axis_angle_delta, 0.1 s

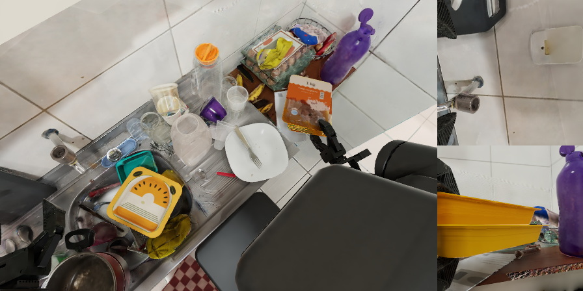R 195 -502 101, 94 -35 -4, -3 3 -100, 71. L 480 329 441, 92 -28 -26, -29 -96 1, 95. Camera 175 43 925, 24 -22 -95, -67 -75 0

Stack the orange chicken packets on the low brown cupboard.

right position: 1.4 -0.6 -2.6; rotation: -0.71 0.35 -0.61 1.2; gripper: 3.0
